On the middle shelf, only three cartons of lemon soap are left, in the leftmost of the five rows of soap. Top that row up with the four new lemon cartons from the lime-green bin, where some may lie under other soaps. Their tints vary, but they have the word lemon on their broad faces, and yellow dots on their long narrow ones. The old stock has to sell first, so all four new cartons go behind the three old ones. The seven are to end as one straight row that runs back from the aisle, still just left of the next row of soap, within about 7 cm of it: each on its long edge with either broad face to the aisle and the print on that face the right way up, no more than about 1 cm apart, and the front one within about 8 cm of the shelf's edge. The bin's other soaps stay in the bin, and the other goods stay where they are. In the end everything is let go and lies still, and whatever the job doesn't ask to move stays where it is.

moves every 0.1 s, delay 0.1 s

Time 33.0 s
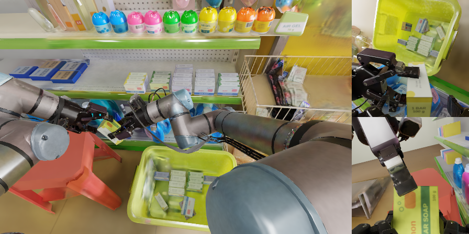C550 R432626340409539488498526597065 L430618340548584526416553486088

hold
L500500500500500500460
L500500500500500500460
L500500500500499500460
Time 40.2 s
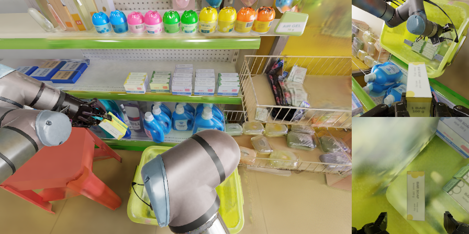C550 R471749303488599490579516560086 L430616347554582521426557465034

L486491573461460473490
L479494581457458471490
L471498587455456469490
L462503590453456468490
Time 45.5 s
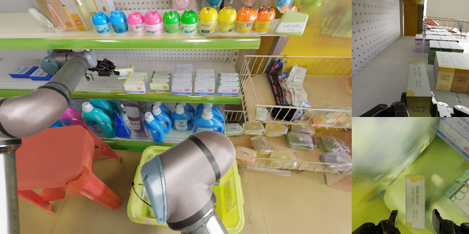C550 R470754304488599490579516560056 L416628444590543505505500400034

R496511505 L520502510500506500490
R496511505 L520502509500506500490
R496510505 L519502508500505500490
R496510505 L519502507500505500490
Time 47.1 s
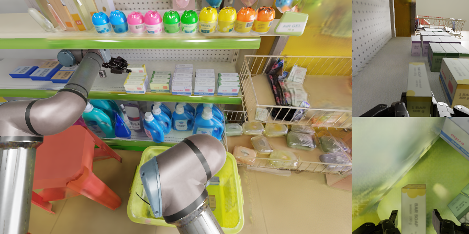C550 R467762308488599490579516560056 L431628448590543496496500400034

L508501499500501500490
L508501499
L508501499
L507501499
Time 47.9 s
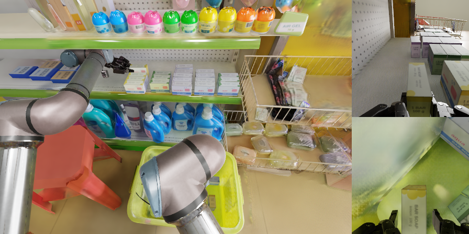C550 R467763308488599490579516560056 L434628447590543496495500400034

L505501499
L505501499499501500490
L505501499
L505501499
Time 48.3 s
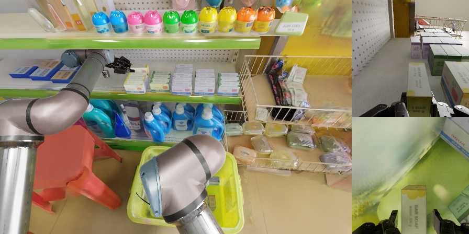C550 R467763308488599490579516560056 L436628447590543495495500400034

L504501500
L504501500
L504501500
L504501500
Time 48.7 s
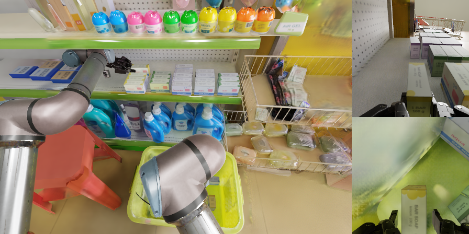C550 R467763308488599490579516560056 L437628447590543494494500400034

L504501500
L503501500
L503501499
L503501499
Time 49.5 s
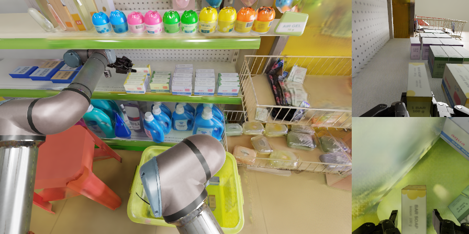C550 R467763308488599490579516560056 L438628447590543495494500400034

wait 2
L500501499500501501514
L500501500500501501514
L498500500500500501514
L496499501500499500514
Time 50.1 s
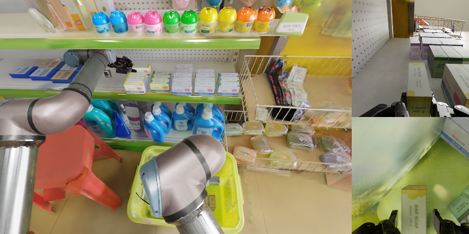C550 R467763308488599490579516560056 L438628447590543494494500400036

L492497501500497500513
L489494501500495500500
L484490501500492500500
L481485502501489500500
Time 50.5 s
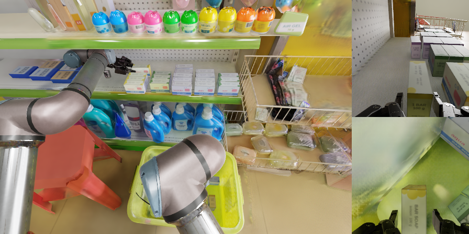C550 R467763308488599490579516560056 L436628448590543497497499400048

L479485502501487500500
L478484502501486500500
L481486501500487500500
L484487501500489500500
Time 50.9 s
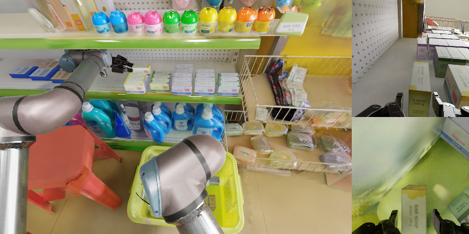C550 R467763308488599490579516560056 L432625448590543506507500400048

L489491500500492500500
L492493500500495500500
L495495500501497500500
L496497500
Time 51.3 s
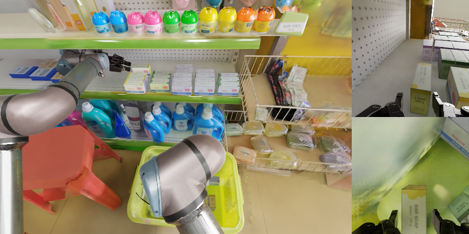C550 R467763308488599490579516560056 L430624448589543511513499401048

L497497500
L498498500
L498498499
L499498499
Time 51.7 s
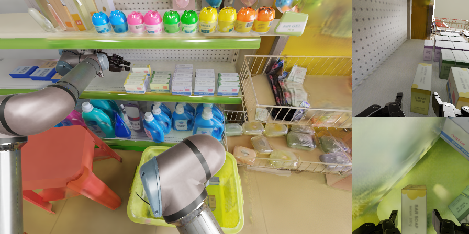C550 R467763308488599490579516560056 L429623448589543512514500401048

hold
hold
hold
hold
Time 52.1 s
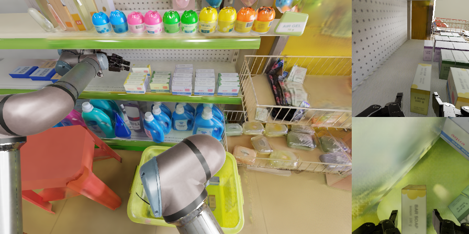C550 R467763308488599490579516560056 L429623448589543512514500401048

hold
L496500496
L486498484499500499500
L470496465499499497500
L455493443499498495500
L444491421500497493500
L439491403501496492500
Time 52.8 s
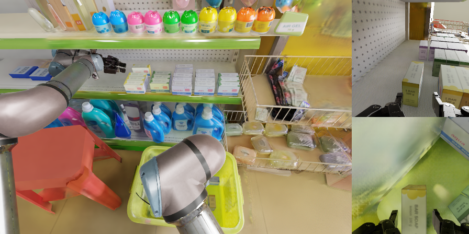C550 R467763308488599490579516560056 L421622439590541513515499401048

L441492392501495492500
L448494390502495492500
L458497398502495492500
L470499419501496494500
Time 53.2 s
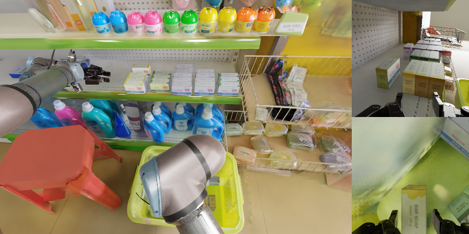C550 R467763308488599490579516560056 L407620414592535517518499402048

L482500445501497496500
L490500468500498497500
L495500483
L498500492
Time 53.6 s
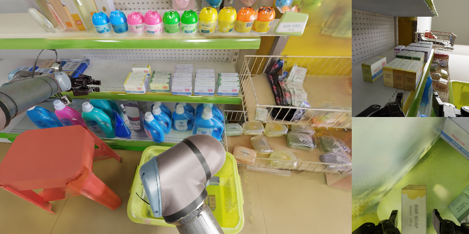C550 R467763308488599490579516560056 L403620401593531519521499402048

L499500497
hold
hold
hold
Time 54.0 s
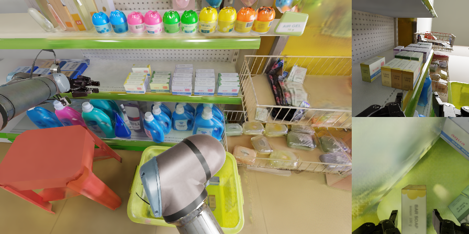C550 R467763308488599490579516560056 L402619400593531520521499402048

hold
L499500498501500501500
L498499494503500502500
L496498486506499504500
L494497477510498507500
L492495468514497509500
L491494459517495512500
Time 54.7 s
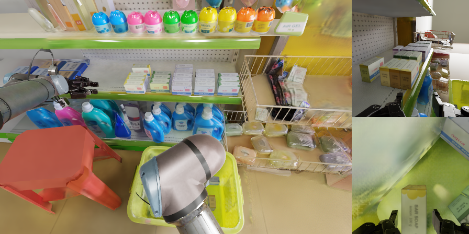C550 R467763308488599490579516560056 L401619395591534523522507403048

L490493451520494514500
L490493444522493515500
L491493439523492516500
L492493436523491516500
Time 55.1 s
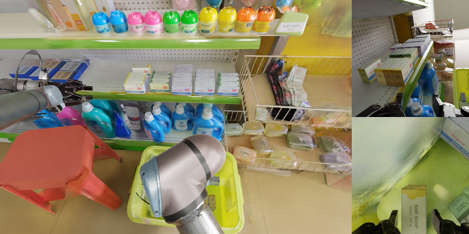C550 R467763308488599490579516560056 L399617384586538533525524406048

L493493435523491516500
L494494436522490515500
L496494439521491514500
L497495445519492512500
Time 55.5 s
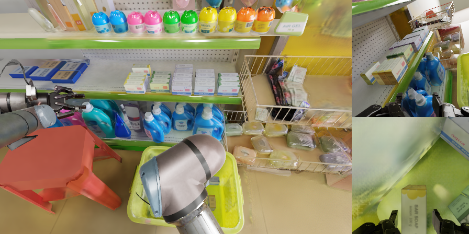C550 R467763308488599490579516560056 L397615369578542547527545415048

L499496454516493510500
L499497466512495507500
L500498478507496505500
L500499488504498503500
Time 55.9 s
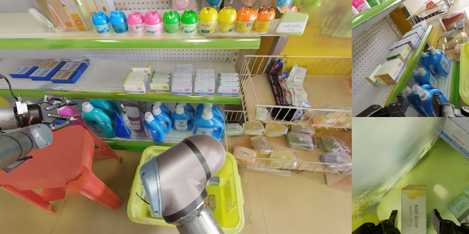C550 R467763308488599490579516560056 L397614358572541556528557423048

L500500494
L500500497
hold
hold
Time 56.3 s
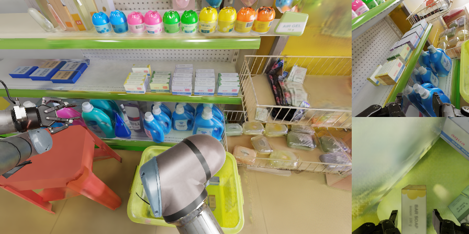C550 R467763308488599490579516560056 L397614356571541557528558424048

hold
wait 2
R500499500500499500460
R500499500500499500460
R500499500500499500460
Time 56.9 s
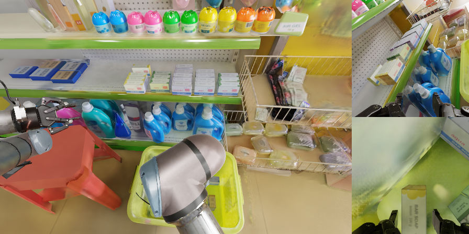C550 R467763308488599490579516560056 L397614356571541557527559424048

hold
R500500500500500500460
R500500500500500500464
R500498500500500500464
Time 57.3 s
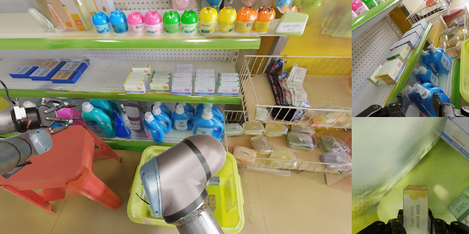C550 R467762308488599490578516560036 L397614356571541557527559424048

R500496500500500500464
R500485500
R500475499500500500465
R500455499500500500466
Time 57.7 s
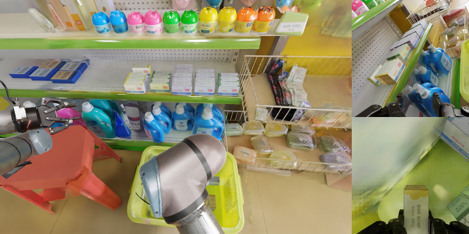C550 R467759308488599490578516560034 L397614356571541557527559424048

R500437499500500500466
R500423499
R500414499
R500409499
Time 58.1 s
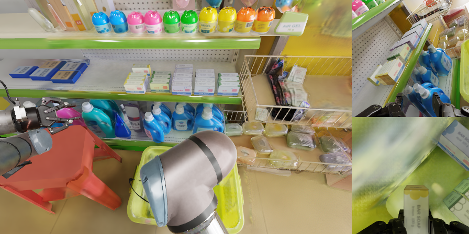C550 R467745308488599490578516560034 L397614356571541557527559424048

R500407499
R500429499
R500429499
R501427499
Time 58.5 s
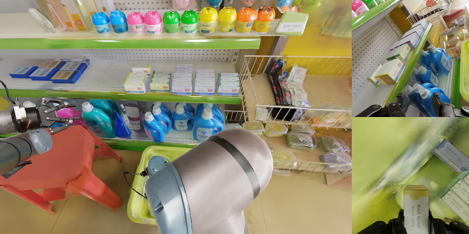C550 R466725308488599490578516560034 L397614356571541557527559424048

R500420499
R500413499
R498410501501499500490
R496408503502498500490
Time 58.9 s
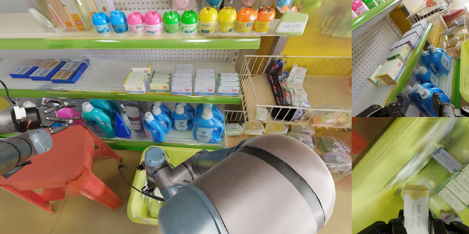C550 R467703308488599490578516560034 L397614356571541557527559424048

R496429504
R491430508504495500490
R487429512505492499490
R479425520508487499490
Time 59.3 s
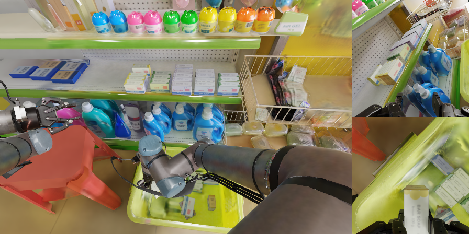C550 R465687310488599492577514563034 L397614356571541557527559424048

R472421526510483499490
R466424532513479498490
R462428535515476498490
R459436538516475498490
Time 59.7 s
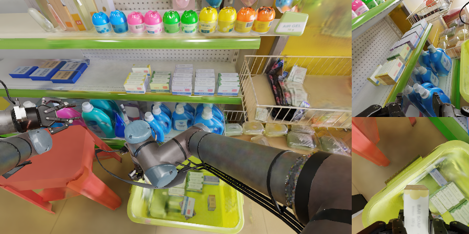C550 R459669316490599499566507574034 L397614356571541557527559424048

R457443540517474498490
R456449541517473498490
R455454542517473498490
R455457542517473497490
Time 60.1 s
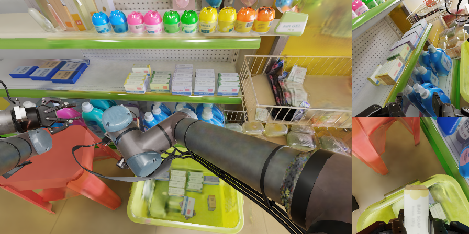C550 R449655326490599511548495587034 L397614356571541557527559424048

R454458542517473497490
R454458542517473497490
R454458542517473497490
R454458542517472498490
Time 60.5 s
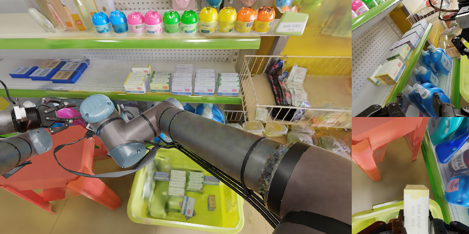C550 R438645336489597522527481594034 L397614356571541557527559424048

R454458542517472498490
R454459542517472498490
R454459542517473498490
R454459542518473498490
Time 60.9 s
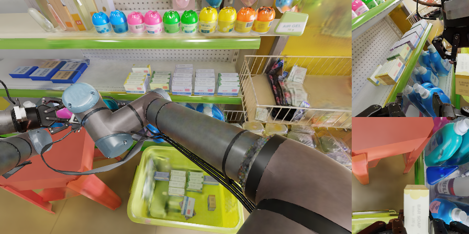C550 R427635347484593533505468594034 L397614356571541557527559424048

R454458542518473498490
R455459541517474498490
R456461540516474497490
R463468533514479498490
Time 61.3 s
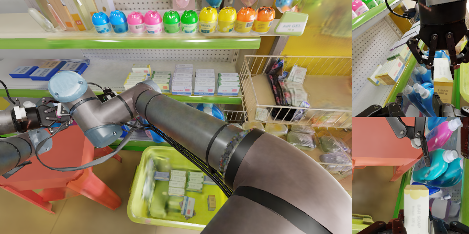C550 R417624357477588542484454587034 L397614356571541557527559424048

R470474527511483498490
R479483517507488499490
R487490510504493499490
R492495505502496500490
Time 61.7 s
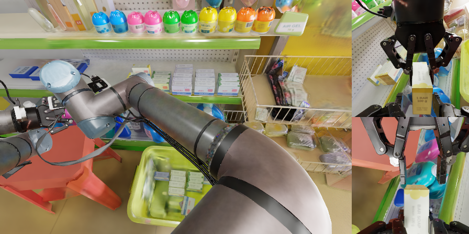C550 R410618363473585546471448580034 L397614356571541557527559424048

R495499503
R497501501
R498501501
hold
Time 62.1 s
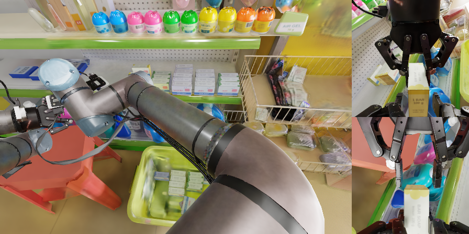C550 R409618363472584546470447579034 L397614356571541557527559424048

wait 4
L504503504499499499500
L513509512
L518513515498498499500
L517512514
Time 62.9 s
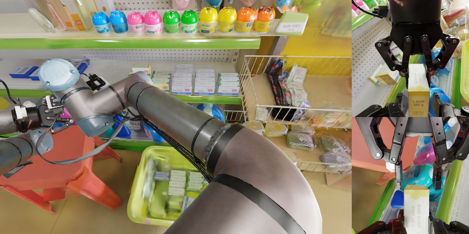C550 R409618363472584546470447579034 L399616358571541558529558424048

L513509510
L508505506
L504503503
L502502501
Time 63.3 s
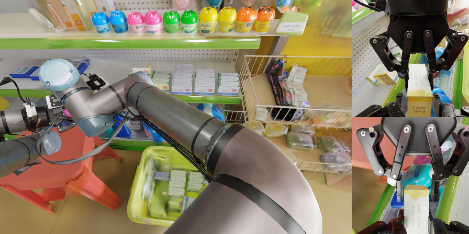C550 R409618363472584546470447579034 L401617360570541558529557424048

L501502500
hold
hold
hold
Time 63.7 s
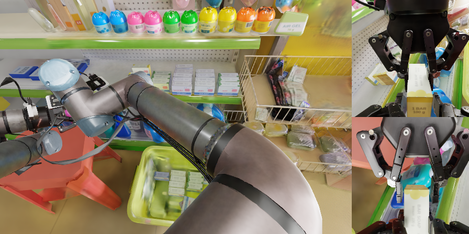C550 R409618363472584546470447579034 L402617360570541558529557423048

L500500500500500500460
L500499500500500500460
L500499500500500500460
hold
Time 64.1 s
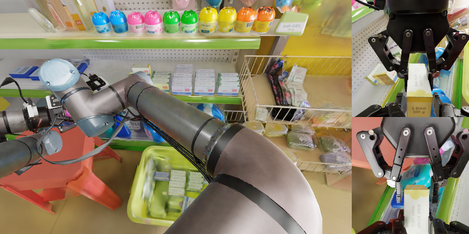C550 R409618363472584546470447579034 L402618360570541558529557423036

L500499500500500500464
L500499500500500500466
L500499500500500500466
R500500500500500500540 L500499500500500500466
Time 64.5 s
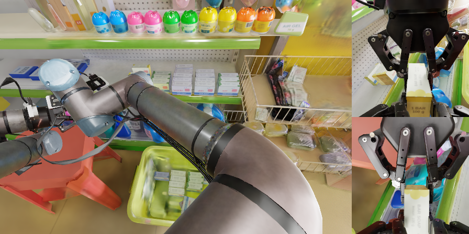C550 R409618363472584546470447579034 L402618360570542558529557423034

R500500500500500500540
R500500500500500500540
R500501500500500500540
R500501500500500500540
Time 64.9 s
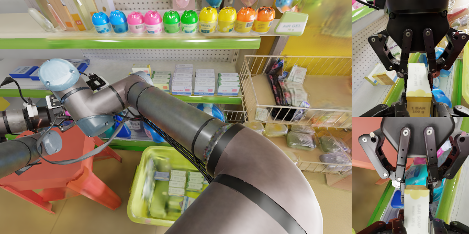C550 R409618363472584546470447579050 L402617360570542558529557423034

R500501500500500500529
R500500500500500500514
R500500500500500500505
R500500500500500500506
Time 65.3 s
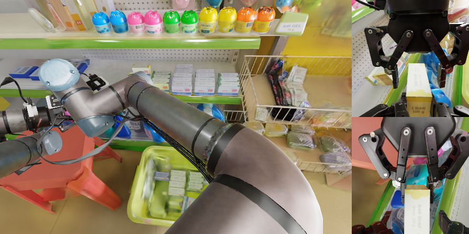C550 R409618363472584546470447579076 L402617360570542558529557423034

hold
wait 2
R501495497
R505485492
R507480489
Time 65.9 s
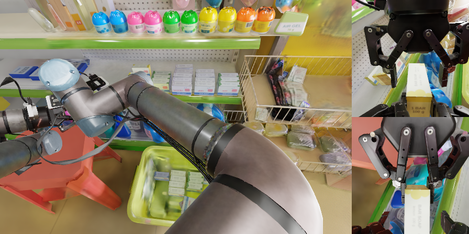C550 R409618363472584546470447579079 L402617360570541558529557423034

R506482490
R504487492
R502493495
R501496497
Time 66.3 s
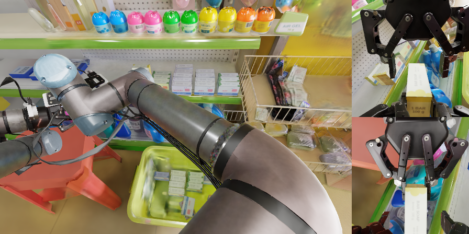C550 R411613361471584546470447579079 L402617360570541558529557423034

R500498498
hold
hold
hold
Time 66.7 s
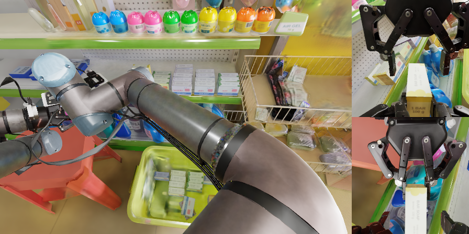C550 R411613360472584546470447579079 L402617360570541558529557423034

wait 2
R511503501499502499500
R540509499496506495500
R582519493491512490500
R627529483486518484500
R612526483488516486500
R637532469485520483500
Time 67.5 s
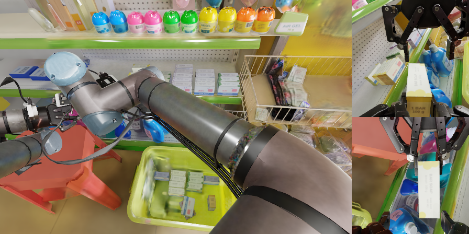C550 R431617358484590541474456586079 L402617360570541558529557423034

R603525474489515487500
R624531460487518485500
R594523467490513489500
R609528456488516487500
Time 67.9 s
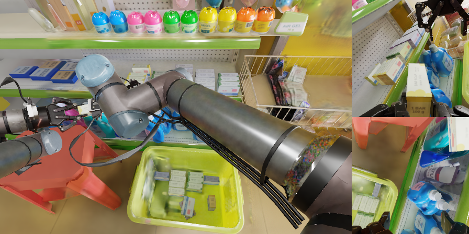C550 R459624351500594533482468593079 L402617360570541558529557423034

R608528450488516486500
R596525453489514488500
R570519464492510491500
R544512477495506494500
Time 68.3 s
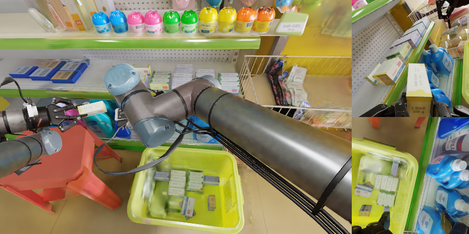C550 R482630340513596523491478597079 L402617360570542558529557423034

R524507487497503497500
R512504494
R506502497
R503501499
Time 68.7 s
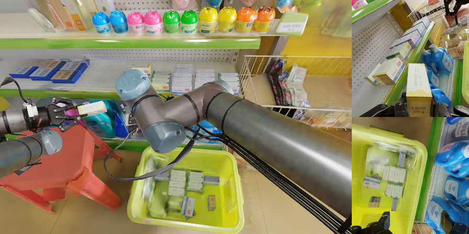C550 R488632337516596521493480598079 L402617360570542558529557423034

hold
hold
hold
hold
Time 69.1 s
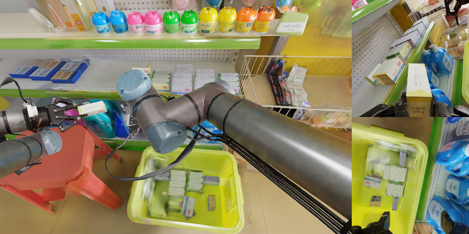C550 R488632337517596520493481598079 L402617360570542558529557423034

hold
R501509503500501499500
R507536508498502497500
R516575513497504493500
R531620515495506489500
R528606511495505491500
R543635504494506488500
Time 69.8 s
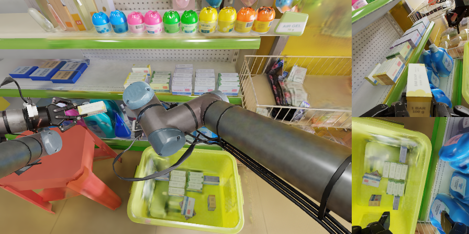C550 R493651340523596517495484599079 L402617360570542558529557423034

R534603500495504491500
R551631488494505488500
R541601488495504490500
R559627472493506487500
